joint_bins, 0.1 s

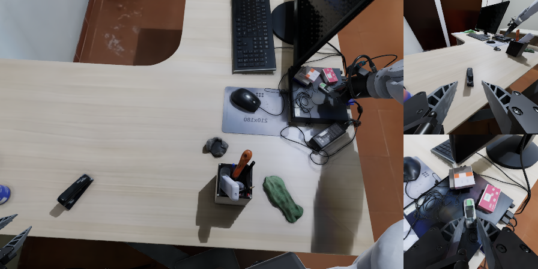R joints -17 -22 -37 -46 85 3 38, 432 -551 52, 49 18 -85, 35 -94 0, 23. L joints 125 -33 -112 -77 -38 -13 -68, 312 398 126, 54 -69 -48, -79 -61 0, 49. Camera 104 10 836, 38 -13 -92, -32 -95 0

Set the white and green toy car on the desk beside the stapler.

127 128 128 128 129 126 128 0 128 128 128 128 128 128 128 154
